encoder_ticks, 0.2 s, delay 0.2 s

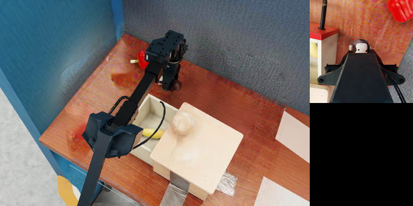R joints 11 48 -41 1 87 -95, 453 88 71, -3 3 -100, 96 29 -2, 30. Camera 4 -193 879, 40 30 -87, 59 -81 0
2172,2591,1578,2054,3035,965,30

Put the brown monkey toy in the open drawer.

2166,2592,1541,2053,3067,966,22
